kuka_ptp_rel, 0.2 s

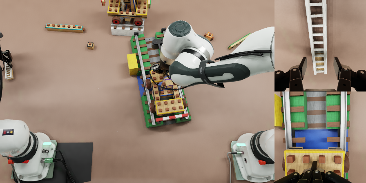R joints 27 7 25 -130 -4 139 45, 333 -103 149, 2 3 -100, 17 -99 -2, 0. L joints 5 23 21 -124 -7 129 15, 422 756 45, -28 -9 -96, 28 -96 1, 55. Camera -93 19 1035, 35 1 -94, 0 -100 -1

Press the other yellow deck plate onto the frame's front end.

R: PTP_REL {A1 0.13, A2 0.46, A3 0.00, A4 0.02, A5 -0.18, A6 0.08, A7 0.33}
L: GRIP(55.3)
